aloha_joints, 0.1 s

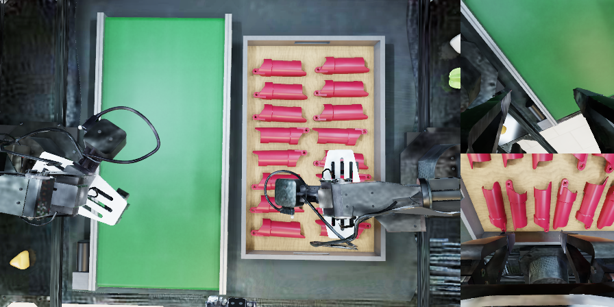R joints 5 -5 21 2 87 6, -37 -204 151, 0 -26 -97, 100 0 0, 58. L joints -7 -24 24 0 89 -69, -35 245 229, 0 0 -100, -50 -87 0, 64. Camera 10 -1 885, 3 3 -100, 2 -100 -3
[-0.124, -0.424, 0.425, -0.006, 1.558, -1.200, 0.98, 0.095, -0.083, 0.374, 0.028, 1.517, 0.106, 0.89]

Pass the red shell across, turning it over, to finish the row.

done
